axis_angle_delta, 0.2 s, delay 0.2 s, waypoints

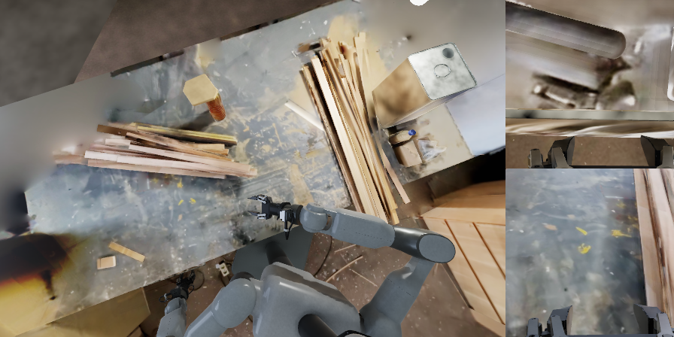R 277 282 236, -11 76 -64, 93 32 21, 58. L -227 527 -201, 31 24 -92, 62 -78 1, 64. Camera 278 267 1185, 17 6 -98, 31 -95 0

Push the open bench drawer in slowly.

right position: 0.0 0.0 0.0; rotation: 0.77 0.13 -0.63 0.1; gripper: 5.9
left position: 1.4 1.2 0.1; rotation: 0.58 -0.81 0.08 0.9; gripper: 6.5
